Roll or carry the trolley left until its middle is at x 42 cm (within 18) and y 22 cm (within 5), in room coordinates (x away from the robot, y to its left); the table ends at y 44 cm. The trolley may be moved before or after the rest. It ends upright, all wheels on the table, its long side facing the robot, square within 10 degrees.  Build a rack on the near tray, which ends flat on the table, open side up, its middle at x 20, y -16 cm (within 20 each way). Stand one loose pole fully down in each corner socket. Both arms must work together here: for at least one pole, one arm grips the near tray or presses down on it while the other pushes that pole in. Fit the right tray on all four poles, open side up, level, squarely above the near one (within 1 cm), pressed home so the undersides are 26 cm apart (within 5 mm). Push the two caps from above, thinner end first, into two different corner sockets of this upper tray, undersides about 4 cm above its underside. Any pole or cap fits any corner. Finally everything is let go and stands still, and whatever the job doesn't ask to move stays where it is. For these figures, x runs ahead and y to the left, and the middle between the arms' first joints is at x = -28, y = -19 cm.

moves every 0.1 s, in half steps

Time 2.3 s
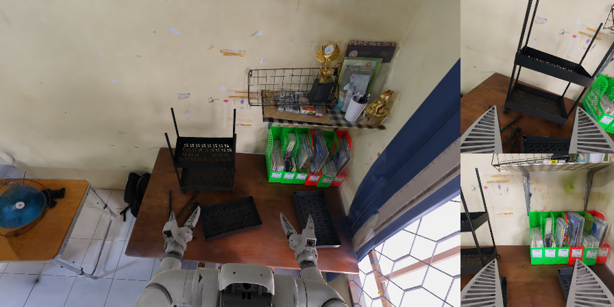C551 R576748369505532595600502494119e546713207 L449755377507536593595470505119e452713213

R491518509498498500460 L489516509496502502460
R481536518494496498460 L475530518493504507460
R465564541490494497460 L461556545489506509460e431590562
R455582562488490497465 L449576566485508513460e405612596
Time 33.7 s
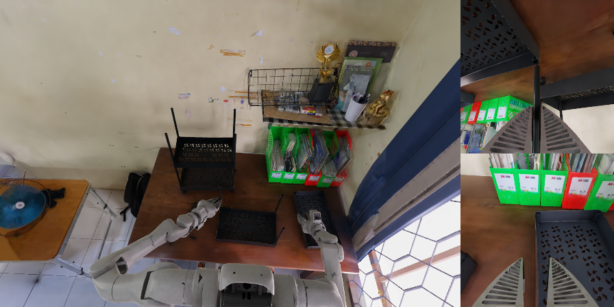C551 R609819399498571571600499503039e583751261 L488800414545558568417500555010e388712307

hold
hold
hold
hold
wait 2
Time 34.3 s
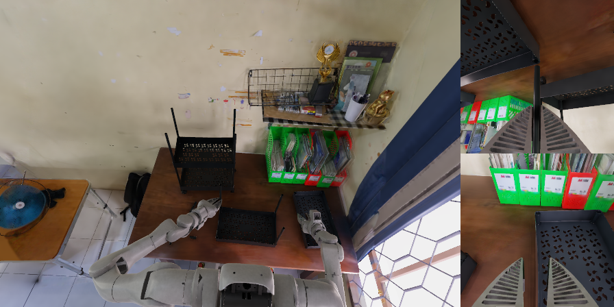C551 R609819399498571571600499503039e583751261 L489800414545557568417500556010e388712307

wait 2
L500502500
L500504500
L502510498
L504516498
L502520498
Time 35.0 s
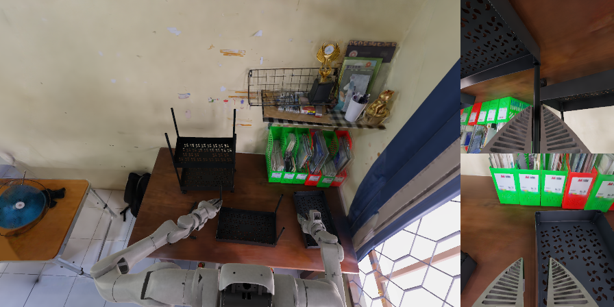C551 R609819399498571571600499503039e583751261 L489802414545557568417500556010e389713307

L500520500
L500516500
L500512500
L500506500
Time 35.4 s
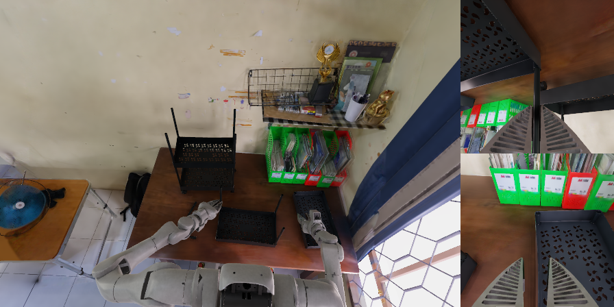C551 R609819399498571571600499503039e583751261 L489805414545557568417500556010e390715307

hold
hold
hold
L500502500500500500508
L500506500
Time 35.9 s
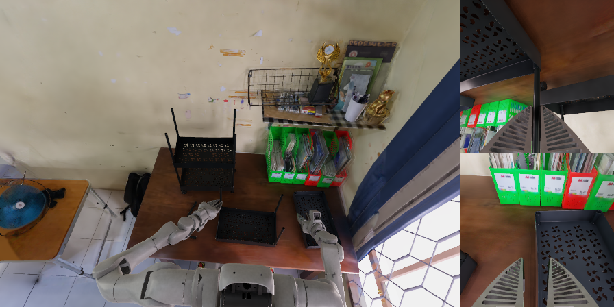C551 R609819399498571571600499503039e583751261 L489805414545557568417500556010e390716307

L500514500
L500520500
L500518502
L500514502
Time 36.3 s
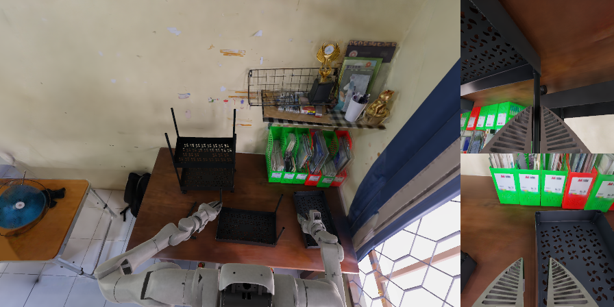C551 R609819399498571571600499503039e583751261 L489809414546557568417500556010e391717307

L500506502500500500523
L500506498500500500523
L500502498500500500515
hold
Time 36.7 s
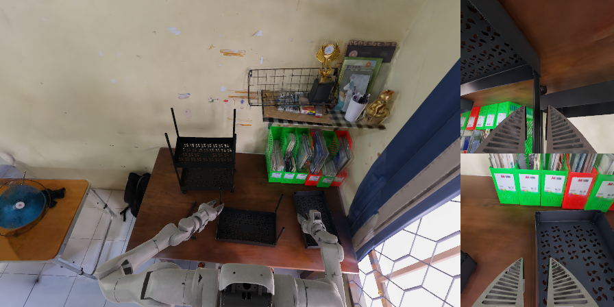C551 R609819399498571571600499503039e583751261 L489809414546557569417500556032e391717307

hold
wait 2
L486494479498498498500
L471484460496496496500
L452488456482476481500
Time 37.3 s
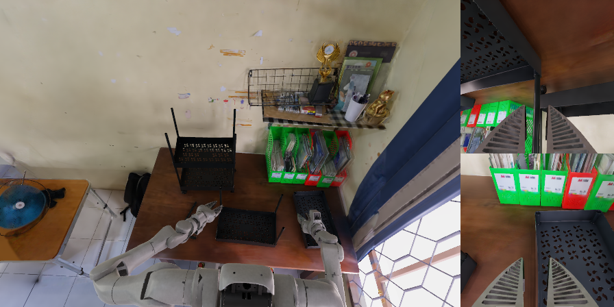C551 R609819399498571571600499503039e583751261 L486807410545557569415505552033e389714304

L442496456471458468500
L439506461460442455507
L435512465456432447507
L436516475455428443500
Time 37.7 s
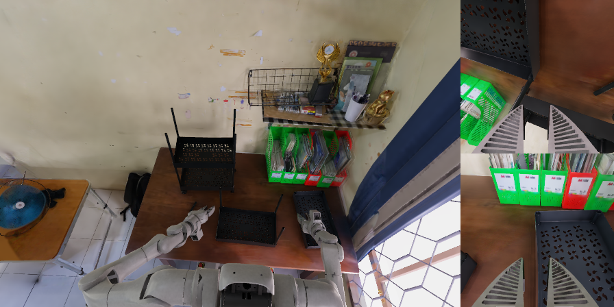C551 R609819399498571571600499503039e583751261 L473806406535562570410543507039e385710295

L438518477455426441500e503524434
L439520487457426441500e510538429
L443526487459424439500
L440528499459424439500
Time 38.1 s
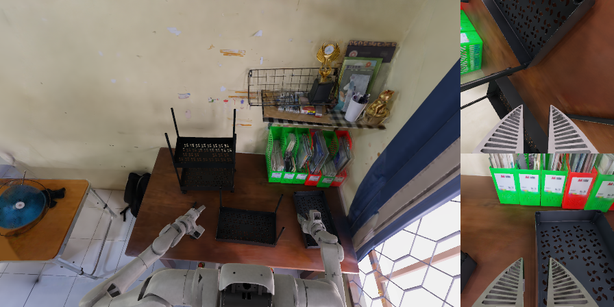C551 R609819399498571571600499503039e583751261 L459809404527570566447569450039e388717284

L440530507461424437500
L443530515461422437500
L447532518461422437500
L456528522465422439500
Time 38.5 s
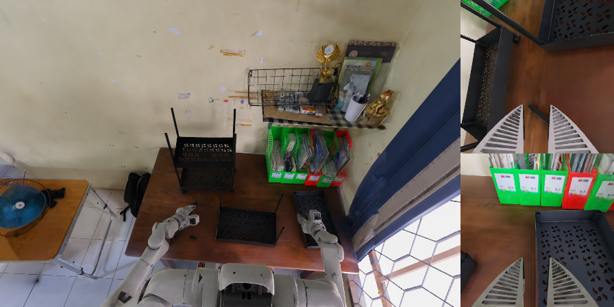C551 R609819399498571571600499503039e583751261 L448817406525576560513558420039e396729277

L459528519465420441500
L465530513465418441500
L469528513465416441500
L479534510468422446500
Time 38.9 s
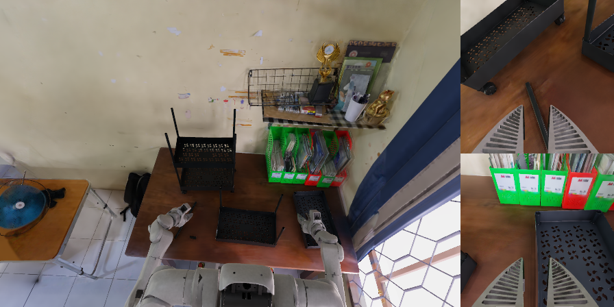C551 R609819399498571571600499503039e583751261 L439824406523581554573522436039e409742278

L485534511472430452500
L495542510483454467500
L501548512490474481500
L505540510495488490500
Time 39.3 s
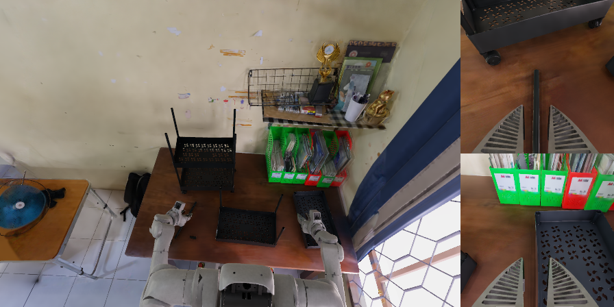C551 R609819399498571571600499503039e583751261 L437833407524583551591500458039e419748282

L505526512
L505510508
L504502506
L502498506
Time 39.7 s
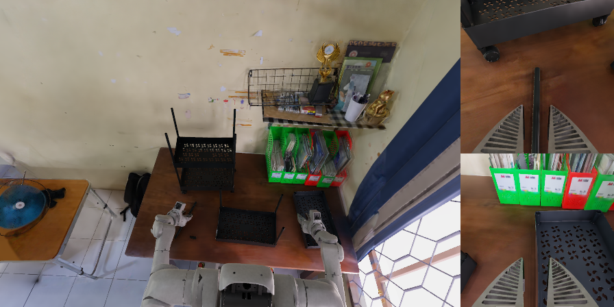C551 R609819399498571571600499503039e583751261 L438836408524583551591499459039e421749283

L502498504
L502496504
L502496504
L502498504
L500498502
hold
